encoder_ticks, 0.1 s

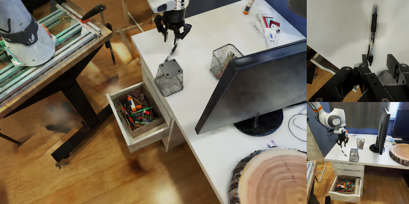R joints 66 24 -17 -132 17 154 107, 351 387 103, -1 1 -100, 95 32 -1, 37. Camera 680 -92 681, -30 35 -89, 75 67 1
2797,2319,1858,546,2242,3803,3271,37

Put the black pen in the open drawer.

2813,2350,1851,568,2245,3811,3308,36
